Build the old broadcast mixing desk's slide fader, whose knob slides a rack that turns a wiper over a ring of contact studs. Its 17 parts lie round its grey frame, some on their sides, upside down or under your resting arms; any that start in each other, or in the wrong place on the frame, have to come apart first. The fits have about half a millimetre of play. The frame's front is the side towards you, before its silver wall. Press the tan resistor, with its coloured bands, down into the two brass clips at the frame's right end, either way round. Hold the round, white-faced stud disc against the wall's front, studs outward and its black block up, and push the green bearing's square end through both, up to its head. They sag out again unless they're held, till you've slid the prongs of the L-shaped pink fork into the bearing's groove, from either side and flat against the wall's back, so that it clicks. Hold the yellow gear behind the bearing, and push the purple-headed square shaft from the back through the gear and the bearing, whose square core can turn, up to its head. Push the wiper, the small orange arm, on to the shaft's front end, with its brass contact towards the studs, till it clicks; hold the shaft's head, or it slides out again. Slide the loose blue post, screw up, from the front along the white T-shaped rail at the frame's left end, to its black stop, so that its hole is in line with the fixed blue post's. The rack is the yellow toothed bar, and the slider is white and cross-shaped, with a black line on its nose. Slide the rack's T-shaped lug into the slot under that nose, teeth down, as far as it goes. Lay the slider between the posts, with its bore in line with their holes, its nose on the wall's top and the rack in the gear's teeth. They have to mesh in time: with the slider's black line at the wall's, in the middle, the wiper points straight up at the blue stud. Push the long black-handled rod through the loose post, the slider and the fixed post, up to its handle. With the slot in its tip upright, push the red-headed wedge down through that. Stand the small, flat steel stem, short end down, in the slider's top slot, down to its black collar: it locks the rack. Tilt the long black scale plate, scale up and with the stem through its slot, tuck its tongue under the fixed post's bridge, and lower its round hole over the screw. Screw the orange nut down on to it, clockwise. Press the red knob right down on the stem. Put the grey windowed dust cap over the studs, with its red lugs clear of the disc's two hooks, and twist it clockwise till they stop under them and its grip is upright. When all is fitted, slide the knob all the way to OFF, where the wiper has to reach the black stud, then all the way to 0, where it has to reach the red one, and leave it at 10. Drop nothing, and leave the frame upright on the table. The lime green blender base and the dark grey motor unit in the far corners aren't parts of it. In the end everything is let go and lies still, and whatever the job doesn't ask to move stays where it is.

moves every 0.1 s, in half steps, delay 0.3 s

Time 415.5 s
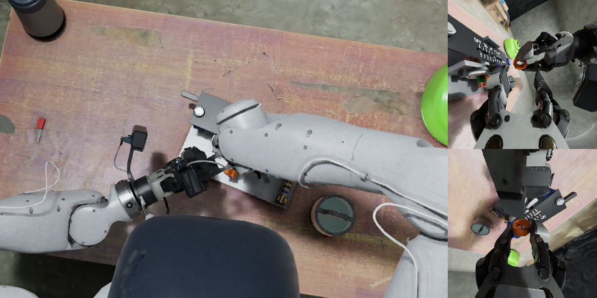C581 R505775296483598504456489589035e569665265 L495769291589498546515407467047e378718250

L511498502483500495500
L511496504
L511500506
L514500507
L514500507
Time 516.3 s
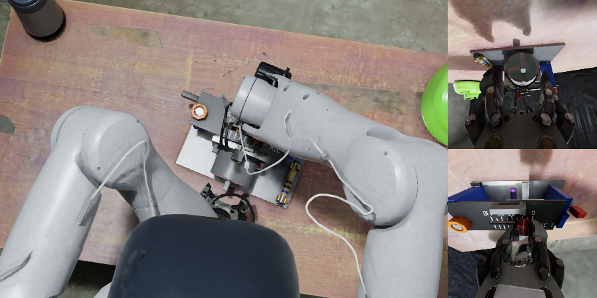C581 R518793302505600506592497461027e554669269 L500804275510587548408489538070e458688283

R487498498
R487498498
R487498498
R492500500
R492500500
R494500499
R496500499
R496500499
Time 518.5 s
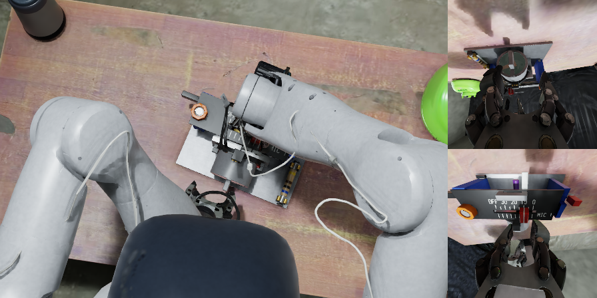C581 R517783300502600505593500462036e556662266 L491798276510587548408489539070e452682285

R525474505e497470486 L489492504
R527480505503502493500 L491494504
R523486504 L495496503
R521488504
R522488506
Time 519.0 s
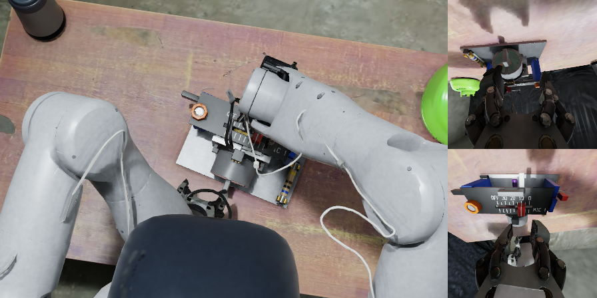C581 R519778300502600505592500462036e557656264 L488797277510587548408489539070e451679285

R524488506
R524488506
R523488504
R519494504e495486493
R517498505e493490495
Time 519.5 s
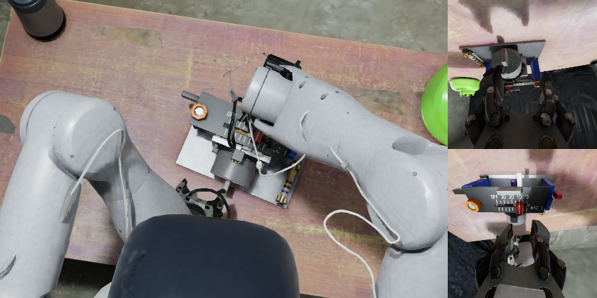C581 R520775300503600505592500462036e557654262 L488796277510587548408489538070e451678285

R517498505
R515498505
R515500503
R515500503
R515500505
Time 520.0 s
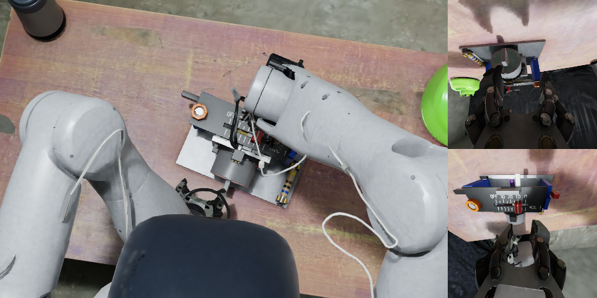C581 R521774300503600505592499462036e557652262 L488796277510587548408489538070e451678285

R515500505
R513500506
R513500506
R513500506
R515498505
R515498505
R511498506
R511500504
R511500504
R511500504
R511500504
R511500504
R507500503
R504498501
hold
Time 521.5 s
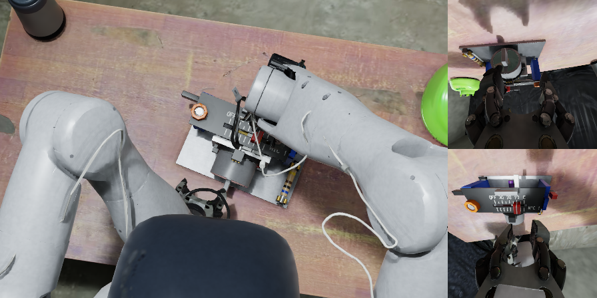C581 R522774300504600505592499461036e557652261 L488796277510587548408489538070e451678285

hold
hold
hold
hold
hold
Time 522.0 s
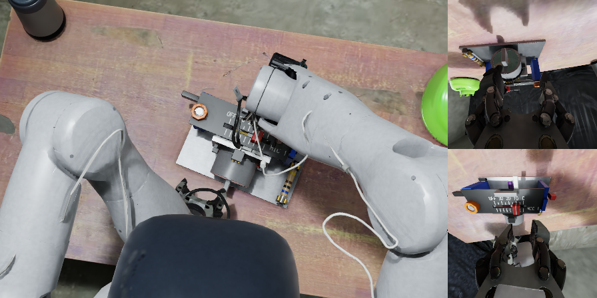C581 R523774300504600506592498461036e557652261 L488796277510587548408489538070e451678285

hold
hold
hold
hold
hold
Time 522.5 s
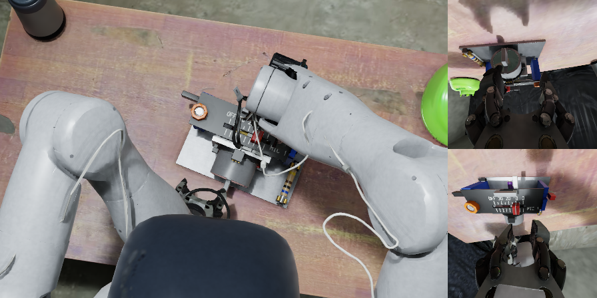C581 R523774300504600506592498461036e557652261 L488796277510587548408489538070e451678285

hold
hold
hold
hold
hold
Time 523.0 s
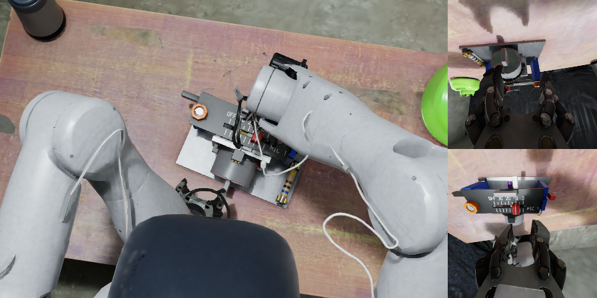C581 R523774300504600506592498461036e557652261 L488796277510587548408489538070e451678285

done
